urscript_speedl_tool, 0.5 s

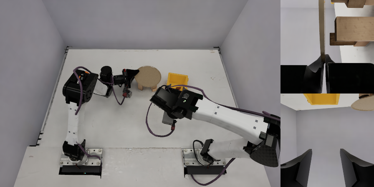R 171 627 382, 20 70 69, -97 3 26, 56. L -18 765 576, 98 5 20, -4 100 -4, 5. Camera 870, 0 87 49, 100 0 0

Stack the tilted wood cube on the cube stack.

speedl(in_tool([0.000, 0.000, 0.000, 0.00, 0.00, 0.00]), a=5) # right
rq_move(100) # right
speedl(in_tool([0.000, 0.014, 0.002, 0.00, 0.00, 0.00]), a=5) # left
rq_move(255) # left
